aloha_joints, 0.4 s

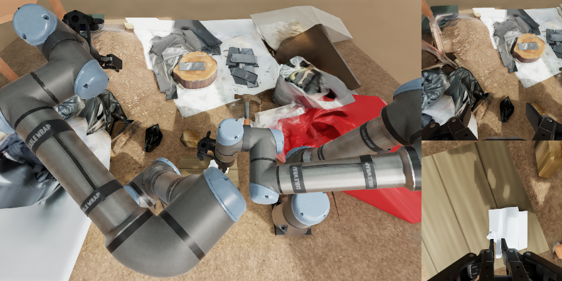R joints -5 -69 -141 -60 90 13, 160 -32 101, 1 0 -100, 95 -32 1, 15. L joints -45 -54 -110 -85 69 42, 380 360 416, 48 -3 -88, -2 -100 2, 88. Camera -194 39 1002, 48 -2 -88, -1 -100 2
[-0.792, -0.938, -1.927, -1.491, 1.206, 0.728, 1.00, -0.095, -1.204, -2.459, -1.052, 1.569, 0.229, 0.17]

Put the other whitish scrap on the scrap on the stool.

[-0.792, -0.938, -1.927, -1.491, 1.206, 0.728, 1.00, -0.068, -1.229, -2.493, -0.994, 1.571, 0.257, 0.01]
